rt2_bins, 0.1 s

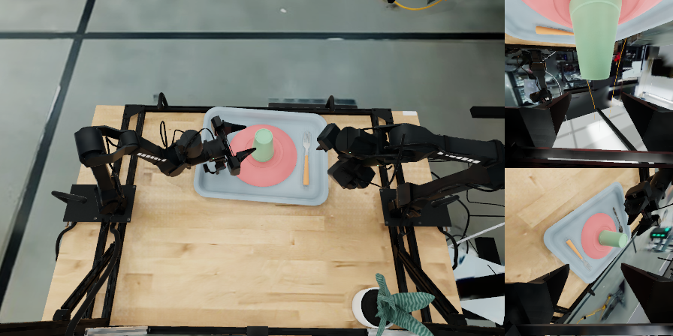R 78 -190 237, 32 43 -85, 51 68 53, 79. L 179 35 161, 39 -92 -7, 92 39 3, 77. Camera -305 26 1031, 40 -1 -91, 1 -100 1

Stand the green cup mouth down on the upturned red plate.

0 128 128 128 128 128 128 1 129 127 127 128 128 128 0
